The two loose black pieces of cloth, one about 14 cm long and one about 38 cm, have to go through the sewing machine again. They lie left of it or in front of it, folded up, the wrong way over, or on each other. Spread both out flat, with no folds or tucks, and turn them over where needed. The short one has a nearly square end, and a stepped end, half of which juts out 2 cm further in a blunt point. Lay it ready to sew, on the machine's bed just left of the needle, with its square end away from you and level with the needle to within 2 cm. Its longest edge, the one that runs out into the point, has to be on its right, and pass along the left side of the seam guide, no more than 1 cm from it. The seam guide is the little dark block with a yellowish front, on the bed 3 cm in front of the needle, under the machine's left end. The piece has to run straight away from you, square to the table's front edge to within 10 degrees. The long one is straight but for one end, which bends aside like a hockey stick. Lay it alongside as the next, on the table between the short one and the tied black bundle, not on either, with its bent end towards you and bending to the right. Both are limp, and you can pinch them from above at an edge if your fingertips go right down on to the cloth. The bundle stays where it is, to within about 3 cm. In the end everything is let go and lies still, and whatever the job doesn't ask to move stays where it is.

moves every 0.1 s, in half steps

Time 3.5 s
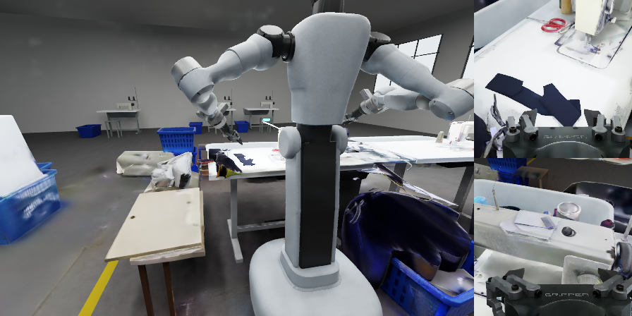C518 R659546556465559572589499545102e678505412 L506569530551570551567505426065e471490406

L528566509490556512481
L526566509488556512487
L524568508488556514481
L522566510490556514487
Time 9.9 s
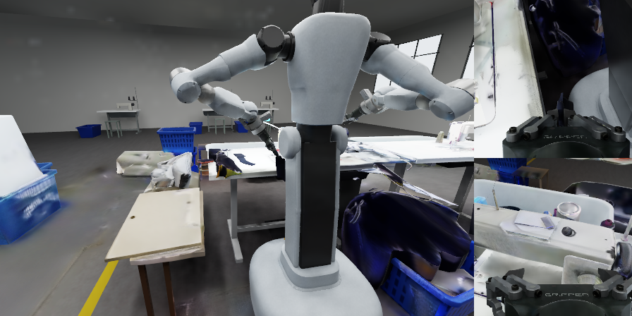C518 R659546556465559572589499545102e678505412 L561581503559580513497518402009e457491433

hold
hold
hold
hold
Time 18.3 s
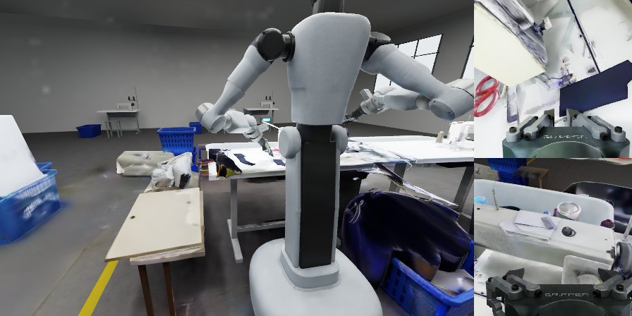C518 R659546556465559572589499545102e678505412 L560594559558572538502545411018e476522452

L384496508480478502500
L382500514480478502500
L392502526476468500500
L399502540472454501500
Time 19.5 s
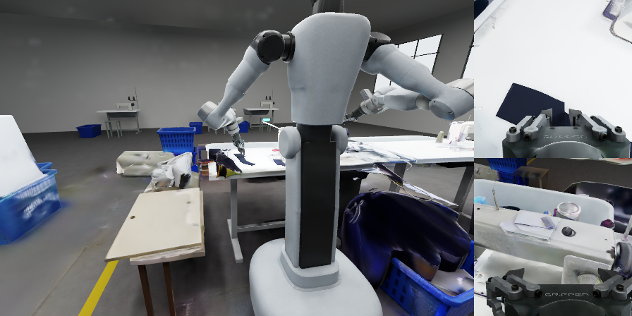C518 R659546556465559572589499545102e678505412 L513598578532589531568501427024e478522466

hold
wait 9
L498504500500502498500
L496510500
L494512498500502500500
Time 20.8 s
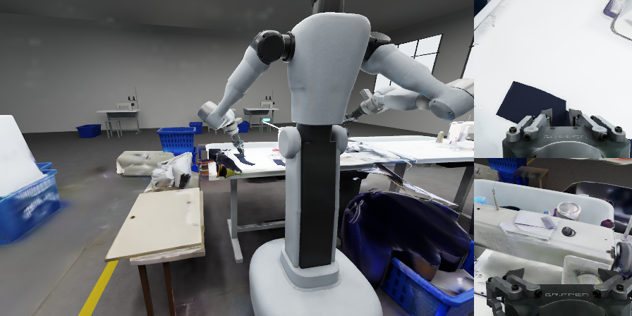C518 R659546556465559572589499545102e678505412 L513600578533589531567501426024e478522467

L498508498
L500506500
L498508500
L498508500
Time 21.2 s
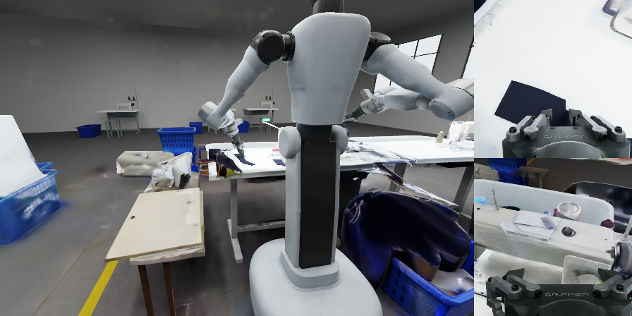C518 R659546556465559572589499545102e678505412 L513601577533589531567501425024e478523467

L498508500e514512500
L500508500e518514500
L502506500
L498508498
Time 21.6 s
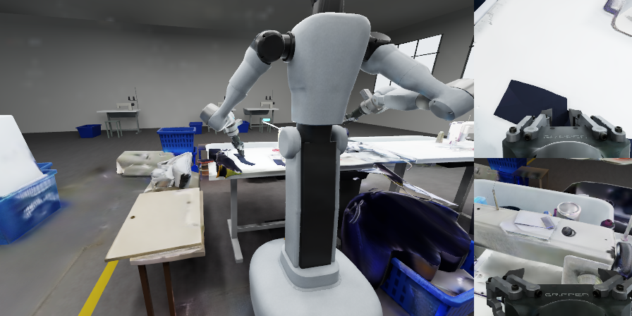C518 R659546556465559572589499545102e678505412 L513602578533589531567501425024e480524467

L500500500
hold
hold
hold
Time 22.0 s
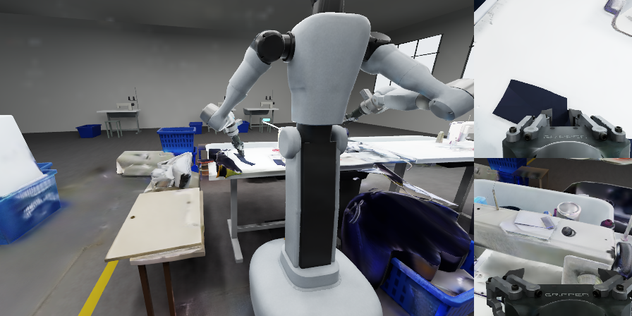C518 R659546556465559572589499545102e678505412 L513602578533589531567501426024e480524467

hold
L500498498
L500496496
L500496496500502500476
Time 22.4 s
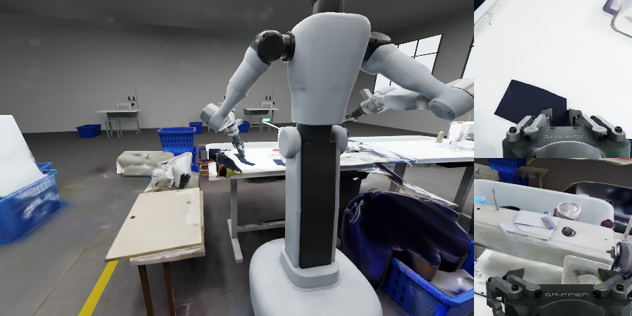C518 R659546556465559572589499545102e678505412 L513601577533589531567501425020e480524466

L498498498500502500476
L498498500500500500485
L498498502500500500493
L498498502500500500493
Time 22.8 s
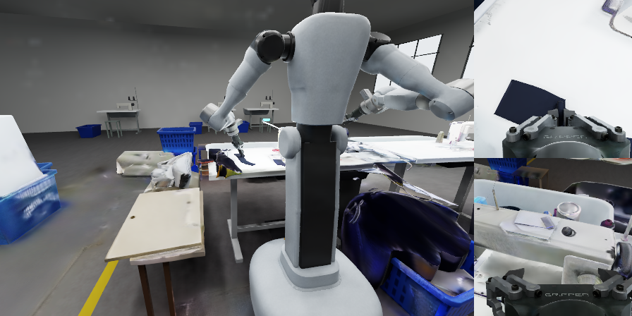C518 R659546556465559572589499545102e678505412 L513601577533589530566501425009e480524466

L498498500500500500493
hold
hold
hold
hold
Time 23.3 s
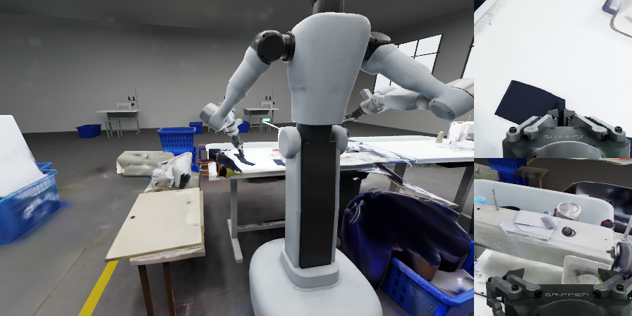C518 R659546556465559572589499545102e678505412 L513601577533589530566501425009e479523466

L490460504506514504493
L480422508514526510493
L472400515520530514493
L482400506518532512493
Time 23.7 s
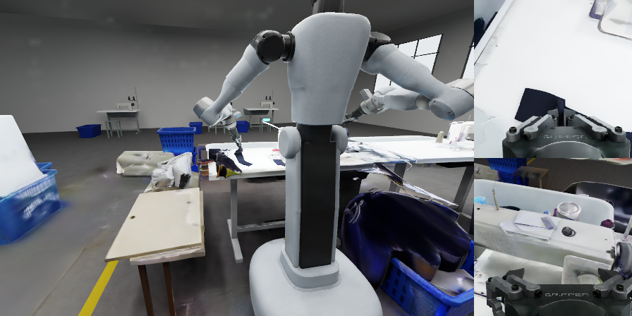C518 R659546556465559572589499545102e678505412 L509587578533589532552511415009e472517465

L484402490516532510493
L484400480516530508493
L487402460516528504493
L491404446516526504493
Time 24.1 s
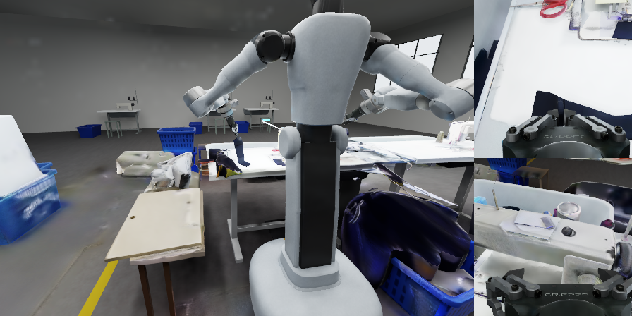C518 R659546556465559572589499545102e678505412 L505567572537586535533523408009e463506458

L491406438514526504493
L493404436514528504493
L491408436514526506493e453392431
L495410434514526506493e457378429
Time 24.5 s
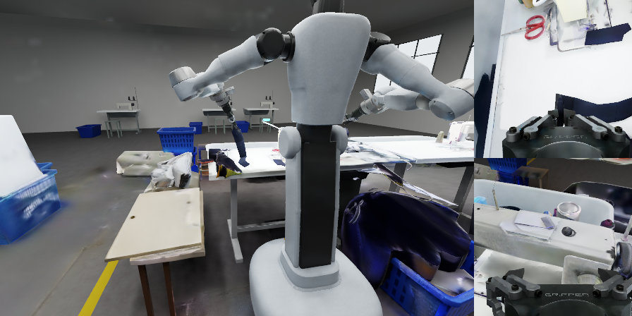C518 R659546556465559572589499545102e678505412 L503548558541584535514532406009e455491444

L499418428514524504493
L504426422512522502493
L510436410508518502493
L514438412510514500493e544544415
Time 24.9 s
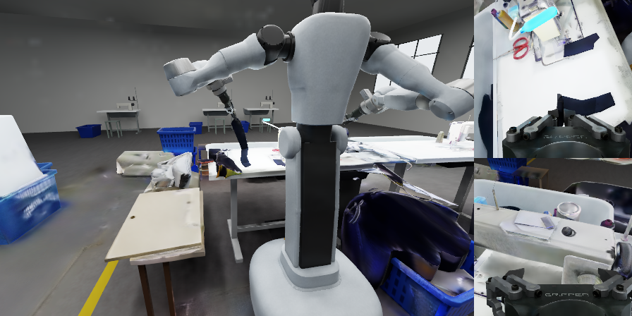C518 R659546556465559572589499545102e678505412 L504534541546582535500539408009e457487428

L520444408510514500493e546530415
L520448404508514502493
L524450402508512500493
L522448404508512500493e546460401
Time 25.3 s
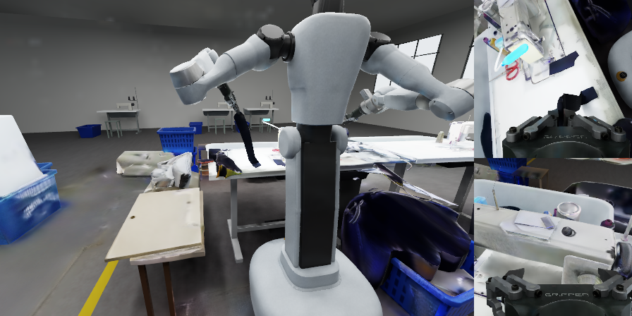C518 R659546556465559572589499545102e678505412 L508523521550579534492544410009e468491411

L518452400506512502493e546426391
L516452402506512502493
L509484440504508502493
L497518474504506504493e525454460
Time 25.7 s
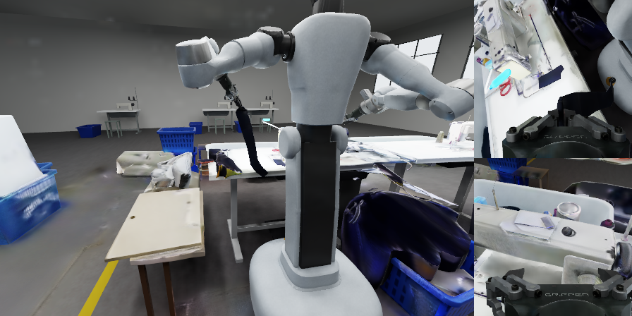C518 R659546556465559572589499545102e678505412 L511517505552578533485547413009e476480394

L494548512e494444486
L487570532
L492546522
L498514506e490486506
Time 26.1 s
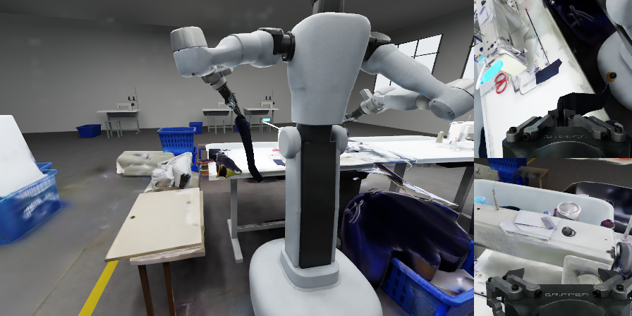C518 R659546556465559572589499545102e678505412 L510527509552578533484548414009e474474394

Le496488500
hold
hold
hold
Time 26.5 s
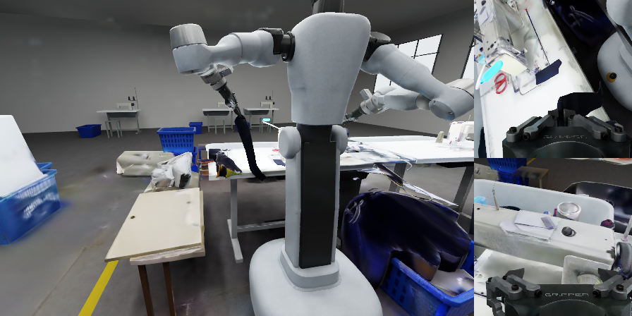C518 R659546556465559572589499545102e678505412 L510527509552579533484547414009e474472394

hold
hold
hold
hold
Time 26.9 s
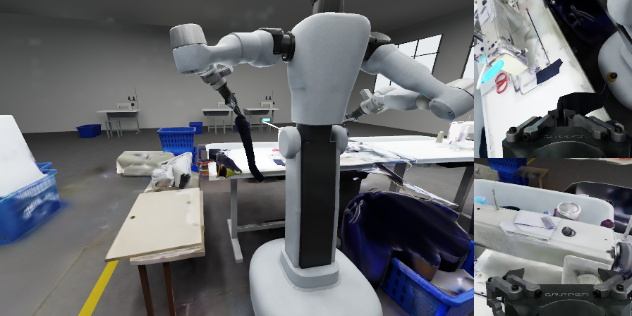C518 R659546556465559572589499545102e678505412 L510527509552578533484548414009e474472394

hold
hold
hold
hold
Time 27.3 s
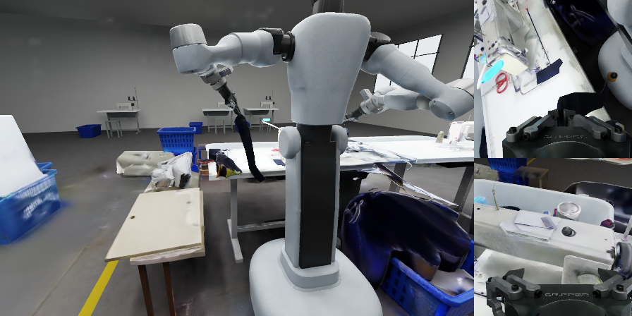C518 R659546556465559572589499545102e678505412 L510527509552578534484548414009e472472396

L487504544
L476506588502500498493
L478514604504498498493
L482522602e434468593
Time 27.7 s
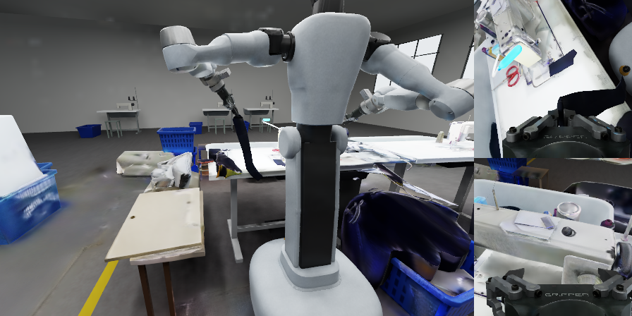C518 R659546556465559572589499545102e678505412 L506528526553577536484550415009e461469410

L500534598504500498493e440462597
L508544596
L512558588502498498493
L512562588504498500493
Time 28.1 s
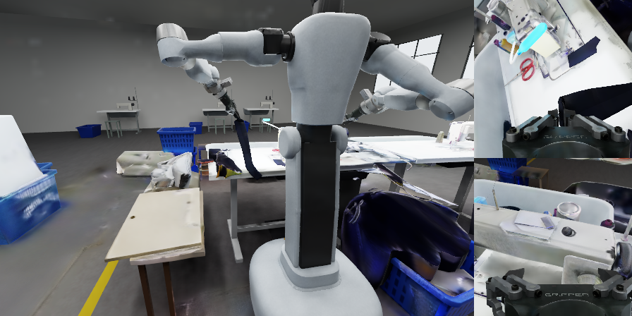C518 R659546556465559572589499545102e678505412 L509536547554575539485554417009e451461431

L511574576
L511578576502500500493
L507582572
L505586570502500500493
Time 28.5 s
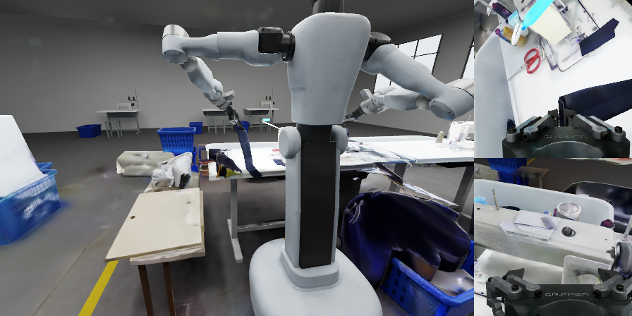C518 R659546556465559572589499545102e678505412 L513551564554573541485557419009e447456455

L505586572
L503590568
L505588570
L503590570500498500493
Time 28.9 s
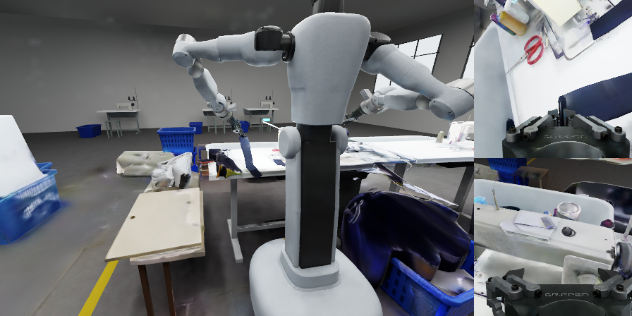C518 R659546556465559572589499545102e678505412 L516568579555573541485557420009e450456479

L501588572e542512619
L499586572e550514619
L497580574
L495578570
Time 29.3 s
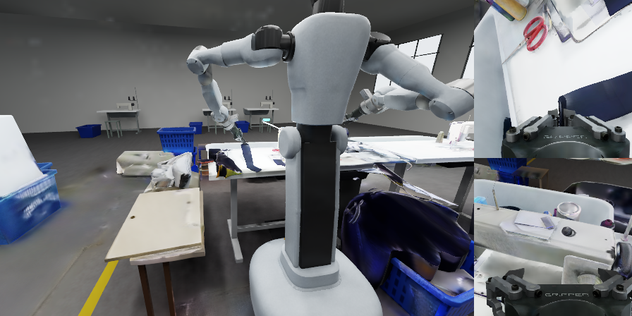C518 R659546556465559572589499545102e678505412 L519585593555572541485557419009e461461502

L497572568
L499562572e570534583
L497550564e567524575
L491544550
